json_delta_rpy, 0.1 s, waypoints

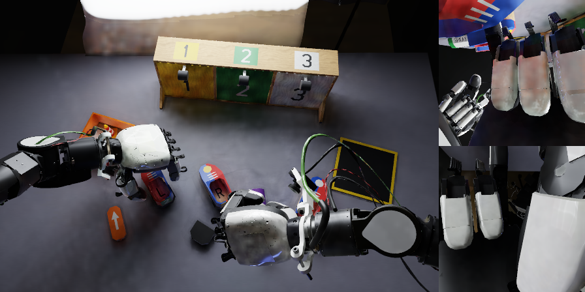R 308 -2 128, 9 3 -100, 22 -98 -1, 46, tips 39 106 69, 43 36 75, 22 73 5, 37 71 -9, 48 71 -25. L 389 181 33, -64 -41 -65, 54 -84 1, 55, tips 43 -113 72, 43 -31 76, 22 -72 11, 34 -72 -3, 47 -70 -18. Camera 173 51 726, 40 1 -92, 2 -100 0

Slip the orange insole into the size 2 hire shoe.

{"right": {"position": {"x": -0.6, "y": 40.0, "z": -10.0}, "rotation": {"roll": 0.1, "pitch": 0.0, "yaw": -0.1}, "grip": 0.48, "thumb": {"thumb_x": -0.1, "thumb_y": 1.3, "thumb_z": 0.2}, "index": {"index_x": -0.1, "index_y": -1.2, "index_z": 0.3}}, "left": {"position": {"x": 0.0, "y": 0.0, "z": 30.0}, "rotation": {"roll": 0.2, "pitch": -0.1, "yaw": 0.4}, "grip": 0.67, "thumb": {"thumb_x": 0.1, "thumb_y": 0.9, "thumb_z": -0.1}, "index": {"index_x": 0.0, "index_y": -0.3, "index_z": -0.1}}}
